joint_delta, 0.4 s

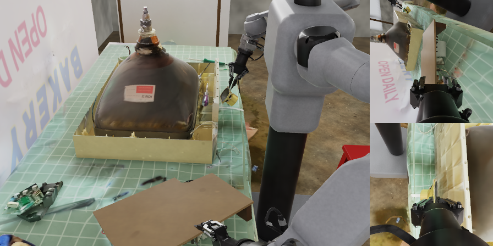R joints -147 47 88 130 -16 8 -52, 178 -406 105, 31 17 -94, 95 0 31, 6. L joints 162 -18 -86 -84 69 -46 -51, 269 472 141, 51 -68 -53, -31 43 -85, 57. Camera 254 1072 843, 7 -84 -53, -100 -8 0

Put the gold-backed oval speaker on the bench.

R513482458479483494526526 L500500500500500500500499
